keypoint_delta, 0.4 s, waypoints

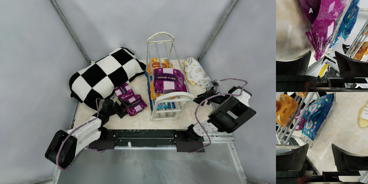R 383 701 347, -69 38 61, 72 46 52, 90. L -102 797 307, 63 56 54, 41 -83 38, 90. Camera 856, -3 87 49, 100 4 0

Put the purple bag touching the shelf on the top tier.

R499500499497497499504502503 L504502504490517494511480513
